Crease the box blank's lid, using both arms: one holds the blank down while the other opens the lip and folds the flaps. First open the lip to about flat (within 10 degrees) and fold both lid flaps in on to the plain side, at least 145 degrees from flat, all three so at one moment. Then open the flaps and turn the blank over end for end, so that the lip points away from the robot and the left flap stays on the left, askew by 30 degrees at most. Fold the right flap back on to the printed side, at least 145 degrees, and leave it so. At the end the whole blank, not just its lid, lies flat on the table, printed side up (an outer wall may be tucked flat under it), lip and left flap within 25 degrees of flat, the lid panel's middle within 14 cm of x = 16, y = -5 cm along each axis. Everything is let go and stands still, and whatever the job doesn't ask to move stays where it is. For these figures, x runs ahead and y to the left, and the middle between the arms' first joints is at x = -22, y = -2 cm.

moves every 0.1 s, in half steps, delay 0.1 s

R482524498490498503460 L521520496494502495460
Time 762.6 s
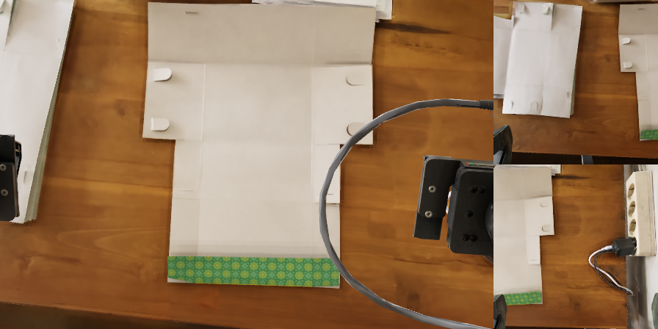C579 R555659276504588547600500493098 L441660284503588548600499495098

R464550494479496508460 L543542493487502491460
R456566493473496509460 L551552489483502488460
R451576491469498511460 L557554490483500486460
R447576488469498511460 L557552490484498484460
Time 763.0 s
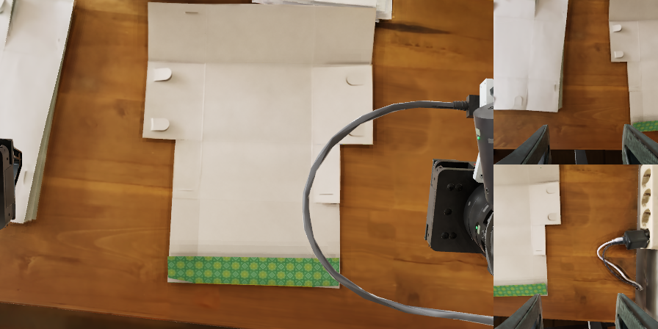C579 R550666276500592539600502495041 L446667282508591541600495493039

R449568489471500511469 L555550490486498484471
R449570491470500513484 L559550490486498484486
R447572490470500513500 L563550491484500482500
R449568491470500513500 L563548491484500482500
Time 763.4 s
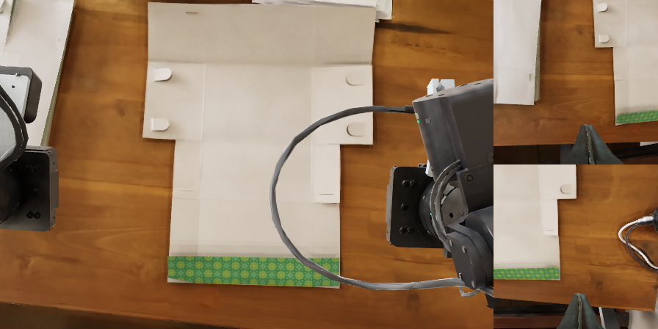C579 R543677274496597524600505497000 L455676281513594532599489492000

R445570490470498513500 L563550491482500480500
R445570490470498513500 L567558491480498480500
R447568486470498513500 L565556493480498480500
R447570486468498513500 L567556491480500480500
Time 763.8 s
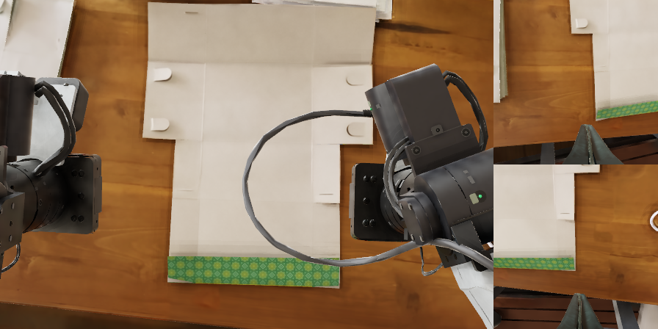C579 R535688274490599510599510498000 L464685279520595523598481492000

R445572486466498513500 L567556491480500480500
R447568484468498513500 L565554491480500480500
R446570482466498513500 L568556489478500480500
R444570482466498513500 L570558489478500480500
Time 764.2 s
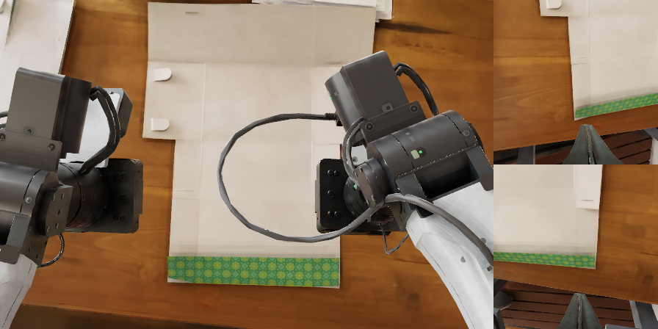C579 R527699273484599495599516498000 L473694278527595514596474493000

R448566482467498511500 L568554489478500482500
R458576483475500507500 L568556487478500480500
R467580484485500504500 L570556487478500480500
R475578485492502503500 L566554485478500480500
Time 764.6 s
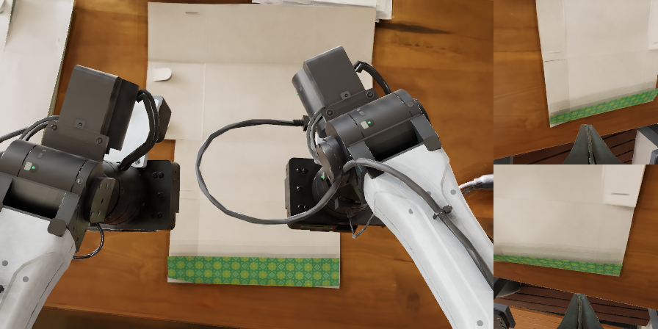C579 R520710272480596482598520497000 L483703277534594504594466495000

R481568492 L555560490484500484500
R486556499 L543560493489498489500
R490546499 L533558493493498493500
R492538495 L526550497497498494500
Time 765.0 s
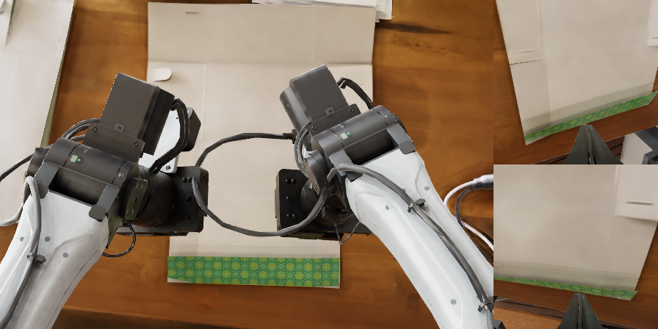C579 R518720272479596481598521497000 L490713275539592498592461497000

R495530491 L522534498497498494500
R497520488494500499500 L516530498496498496500
R497514488492500499500 L515526496496500496500
R499510486492500499500 L511528491494500497500
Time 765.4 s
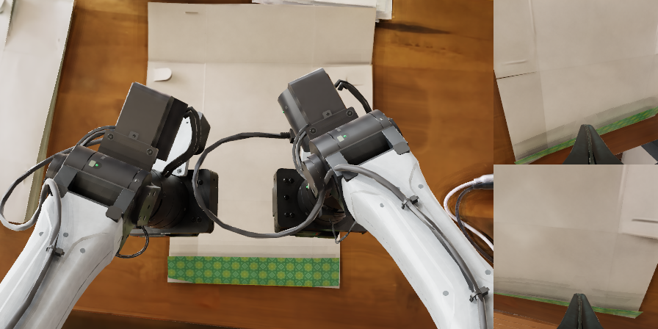C579 R518723273478596483598522497000 L492719276540592500592460497000

R500510484490500497500 L507528489492500497500
R500508482490500497500 L507526489492500497500
R500510482490500497500 L507524489492500497500
R502506484492500497500 L507524489492502497500
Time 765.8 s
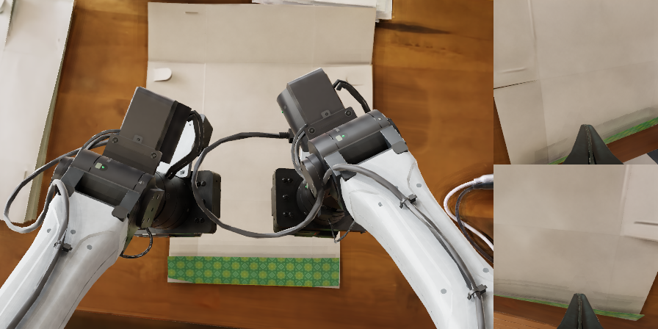C579 R517724273478596483598522497000 L492722276540592500592460497000

R503504486494500497500 L507520489492502497500
R503502488 L505514487492502497500
R503502490 L506510485492500497500
R503500494 L506508485492500499500
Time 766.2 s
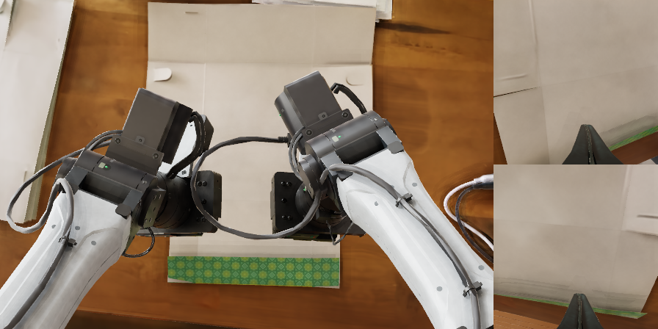C579 R517725271479596480598521497000 L493724277540591500591460497000

L506506485492502499500
L504506484492502499500
L503506486492500499500
L501504488492500499500
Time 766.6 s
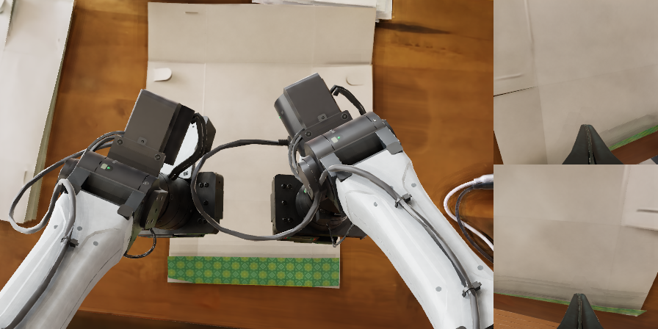C579 R517725271479596479598520496000 L493724276541591500591459497000

L499504490
L499502492
L498500496
hold
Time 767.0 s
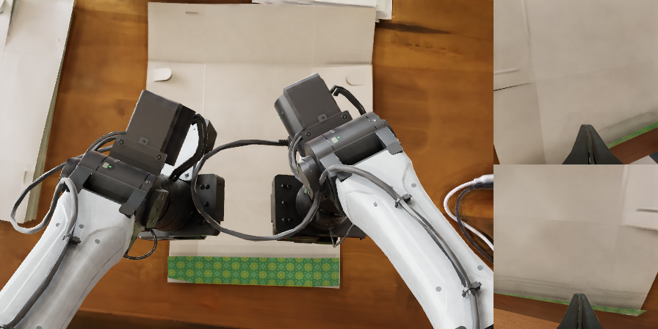C579 R518725271479596479598520496000 L493725275541591497591458498000

hold
hold
hold
R493506493 L493508491
R488514483 L488516483
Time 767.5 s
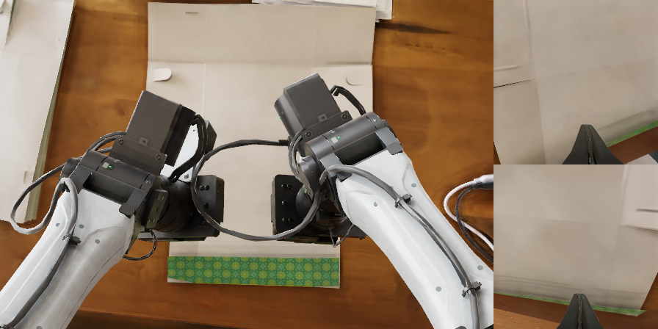C579 R518725270480596479598520496000 L493725275541591497591459498000

R487522487 L488522485
R488522499 L496518500506500499500
R489516511506502505500 L504510515511500495500
R491514513506502505500 L506510517511500495500
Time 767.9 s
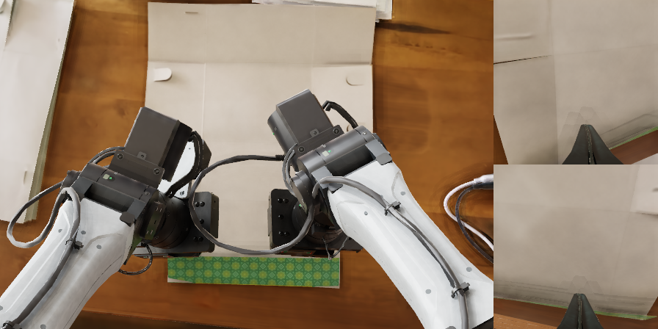C579 R517729267481595477598519497000 L491730270540592493592460500000

R491510511 L502514514508500497500
R493508509 L503518512506500499500
R495506508 L503514512506500499500
R495506506 L503512510506500499500
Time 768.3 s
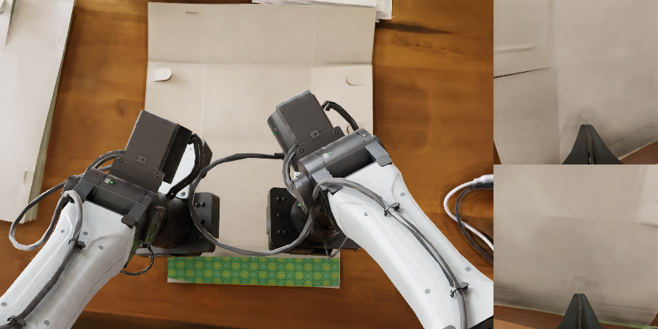C579 R516729268480596479598520497000 L492732271540591494591459499000

R495506506 L501512512506500499500
R498506504 L501512510
R498506502 L499518510
L499524508
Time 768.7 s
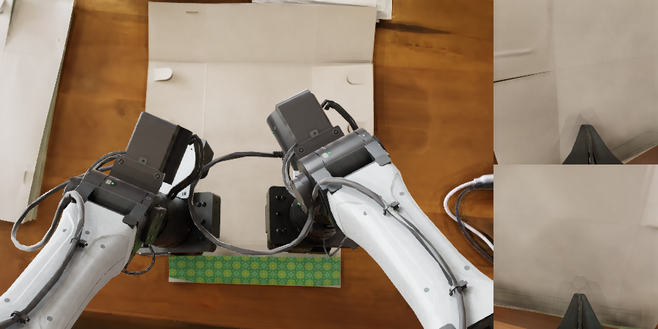C579 R516730268479596479598521496000 L492733271542591495591458498000

L495522508
L493522505
L490522503
L490522503501500506500
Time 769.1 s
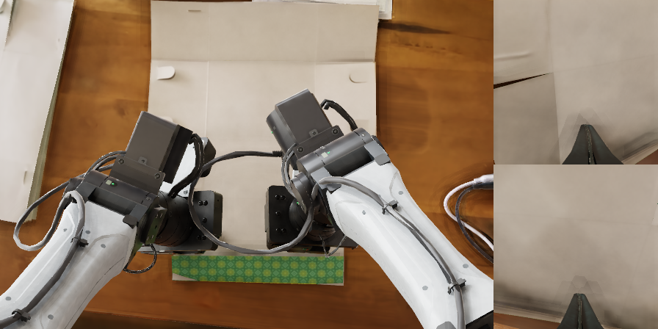C579 R516730268479596480598521496000 L493733272544590496590456498000

L488522503501500506500
L488522503501500506500
L488522501501500508500
L488522501501500508500
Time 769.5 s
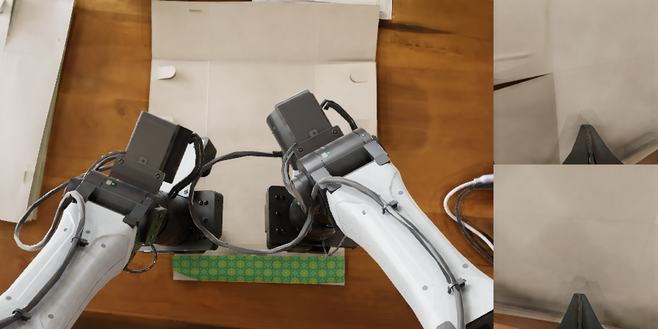C579 R516730268479596479598521496000 L493733272544590496590456498000

L488522501501500508500
R508508479 L488522503501500508500
R517516456 L488522503501500508500
R513506453 L488522503501500508500
R500500500500500500500 L486522502501500508500
R500500500 L486522502501500508500
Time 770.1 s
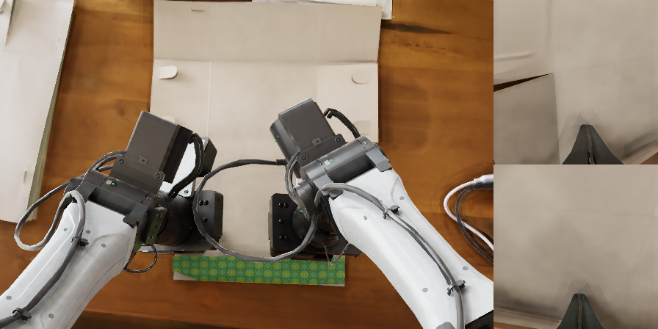C579 R517732265479595479598521496000 L494733272545589496589455498000

R495500512 L486522502501500508500
R497500510 L488522501501500508500
R497498512 L488522501501500508500
R497500510 L488520501501500508500
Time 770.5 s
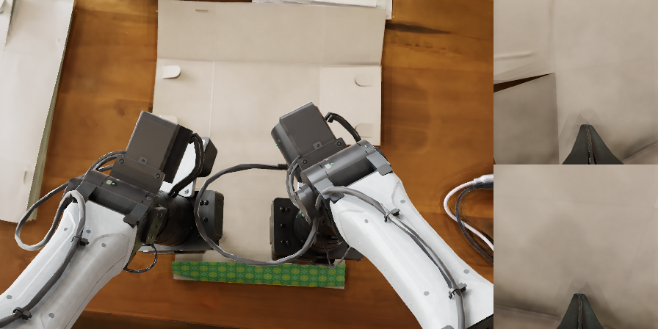C579 R517732265479595477598520495000 L494733272545589496589455498000

R497490510506502503500 L488520501501500508500
R497480508510504503500 L488520501501500508500
R497480508510504503500 L486522501501500508500
R497482508510504503500 L486520502501500508500
R500482504508502503500 L486520501501500508500
R500482502506500501500 L488522501501500508500
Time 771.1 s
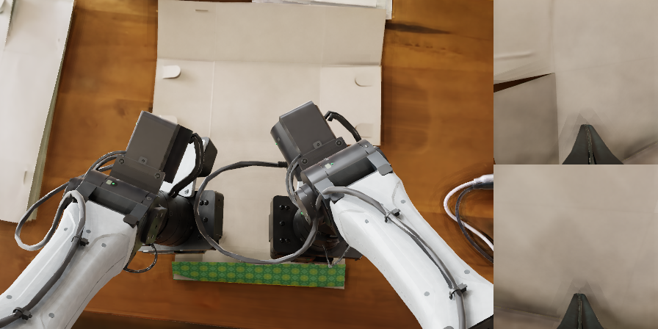C579 R517732265479595478598520494000 L494733272545589496589455498000

R500482502506500501500 L488522501501500508500
R500482502506500501500 L488522501501500508500
R500484500 L486520501501500508500
R502490498 L488520501501500508500
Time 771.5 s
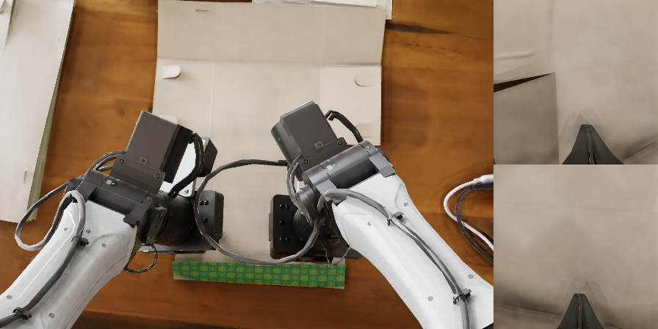C579 R517731266478596480597521494000 L494733272545589496589455498000

R502498496 L488520501501500508500
R505502494 L488522501501500508500
R502502496 L486522502501500508500
R502502496 L486520501501500508500
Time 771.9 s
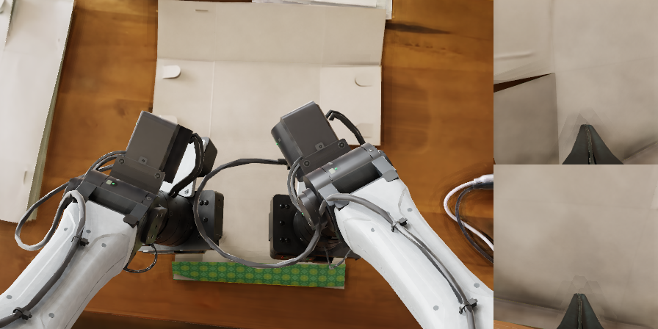C579 R517730266478596482598521494000 L494733272545589496589455498000

L488520501501500508500
R501502492 L488520501501500508500
R501500488 L488522501501500508500
R500494482 L486520501501500508500
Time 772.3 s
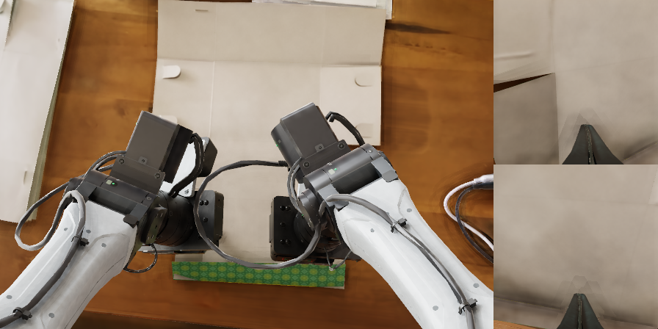C579 R517730265479596481598521494000 L494733272545589496589455498000

R498486484 L486522501501500508500
R496480479 L486522501501500508500
R497478475 L488520501501500508500
R497484468 L488522501501500508500
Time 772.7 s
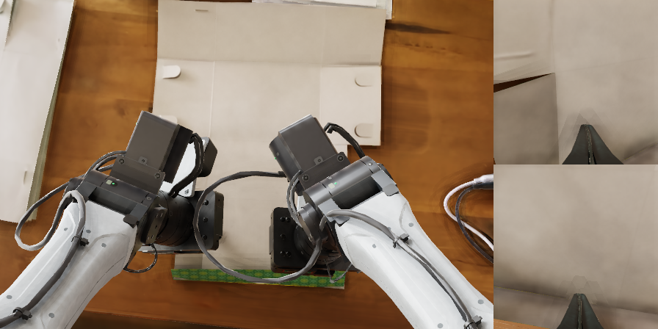C579 R517728262479596481598521495000 L494733272545589496589455498000

R498490464 L488520501501500508500
R498498462 L488520501501500508500
R496504465 L488522501501500508500
R495510475 L486522501501500508500
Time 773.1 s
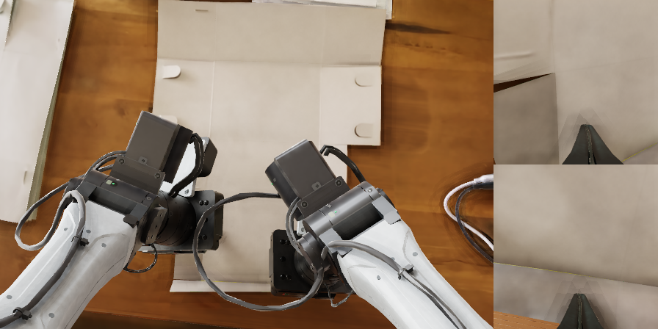C579 R517727255480596480598520495000 L494733272545589496589455498000

R492516483 L486522501501500508500
R490520495504502504500 L486520501501500508500
R490522503506502505500 L488520501501500508500
R489520511505502507500 L488522501501500508500
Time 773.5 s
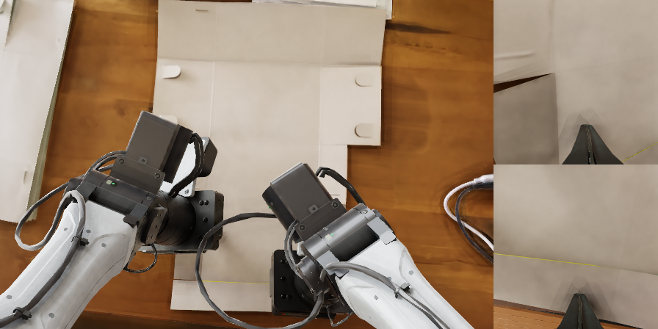C579 R517730250481596479598519495000 L494733272545589496589455498000

R491522511506502505500 L486522501501500508500
R491516513504502504500 L486522501501500510500
R491514511 L486522501501500510500
R495480513 L484522500501500510500
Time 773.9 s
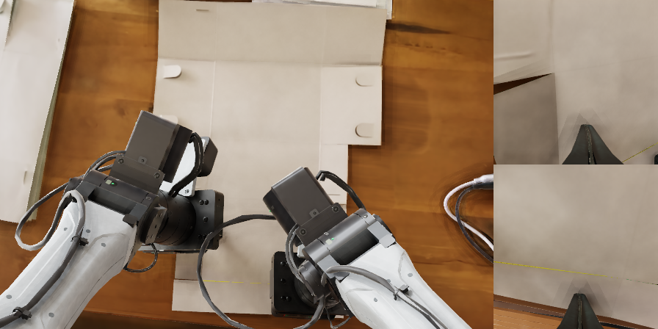C579 R517731250480596480598519494000 L494733272546589496589454498000

R499448514 L484522502501498510500
R521436530514502498540 L484522500501500510500
R538432542525504493540 L484522500501500510500
R540454536523504490535 L484522500501500510500
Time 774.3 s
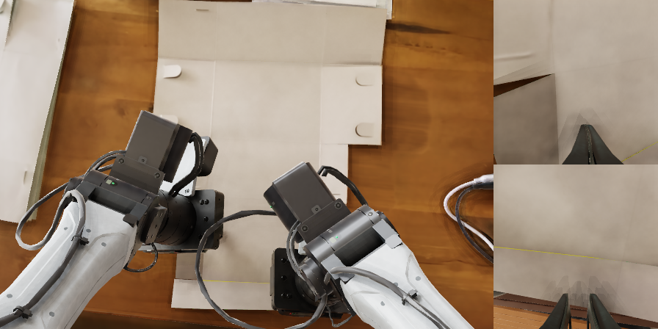C579 R518726252480596483598520494026 L494733272546589496589454498000

R540484540522502486511 L484520500501500510500
R533502548522500486505 L484522500501500510500
R532506554523500488500 L484520500501500510500
R525506551523498490500 L484520500501500510500
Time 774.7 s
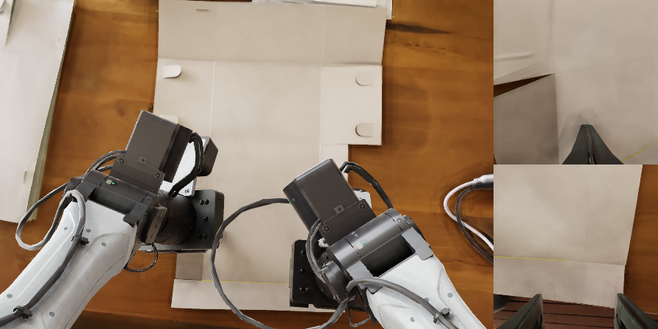C579 R524723256486599492599514492049 L494733272546589496589454498000

R516514538517498494500 L484520500501500510500
R509520527512498497500 L484520500501500510500
R506522521508498499500 L484522500501500510500
R504522519506498501500 L484522500501500510500
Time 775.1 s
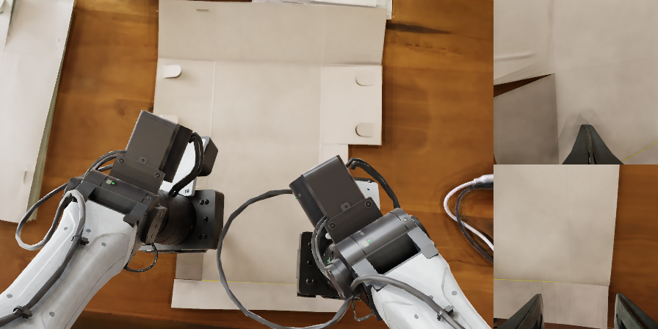C579 R526725259489599498599511493049 L494733272546589496589454498000

R502522520506498501500 L484522500501500510500
R504524519 L484520498501500510500
R504526517 L484520498501500510500
R502520516 L484520500501500510500
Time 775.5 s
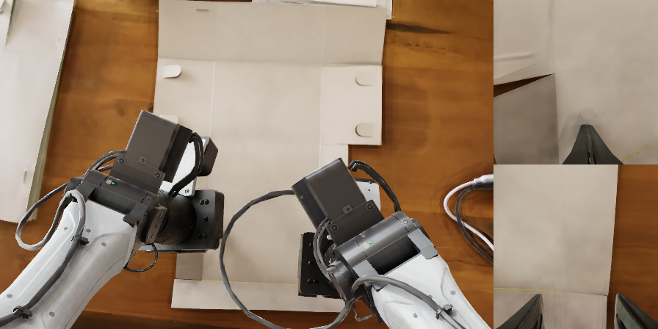C579 R527727259489599499599511493049 L494733272546589496589454498000

R500514516 L484522500501500510500
R500510516 L484520500501500510500
R501508514 L484520498501500510500
R503508512 L484520500501500510500
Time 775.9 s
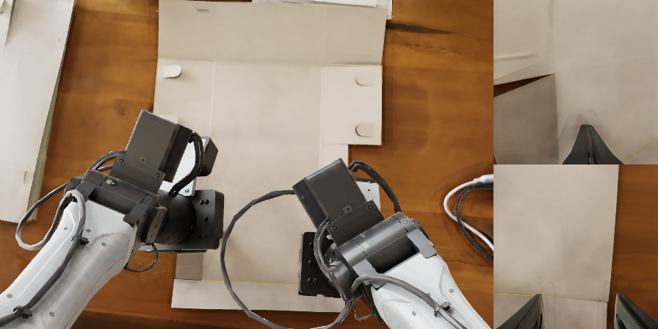C579 R527728260489599500599511493049 L494733272546589496589454498000

R503508510 L484522498501500510500
R501504508 L484522500501500510500
R500502504 L484522498501500510500
L484520500501500510500
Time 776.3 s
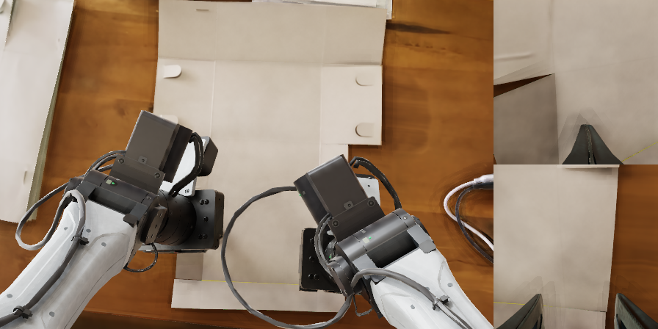C579 R527729261489599501599511494049 L494733272546589496589454498000

L484520500501500510500
L484522500501500510500
L484520500501500510500
R502508502 L484520500501500510500
R501518506 L484522498501500510500
R501522506 L484520498501500510500
R502522504 L484520500501500510500
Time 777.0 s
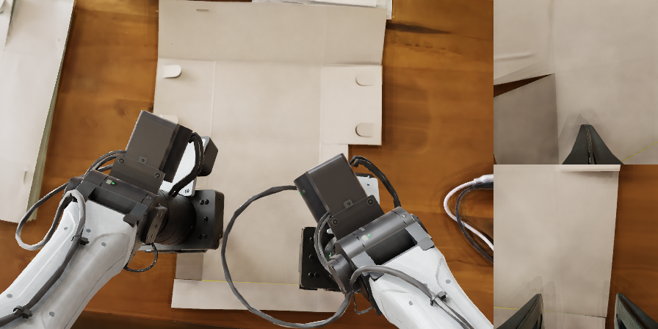C579 R527731262489599500599511494049 L494733272546589496589454498000

R489512505 L484522500501500510500
R477506506 L484520500501500510500
R471502505 L484520498501500510500
R470502503 L484520500501500510500
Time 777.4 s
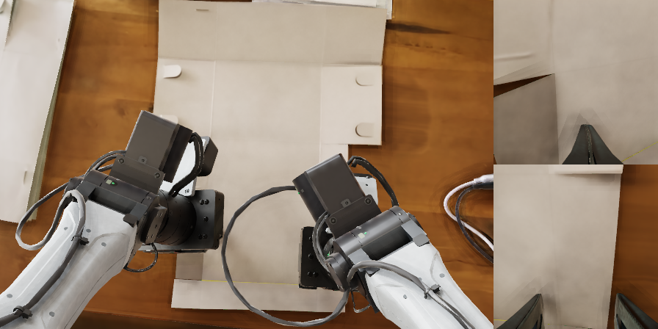C579 R528733262491600500599509495049 L494733272546589496589454498000

R471500505 L484520500501500510500
R471498505499502508500 L484520500501500510500
R473496505499502508500 L484520498501500510500
R475492505501502508500 L484522498501500510500
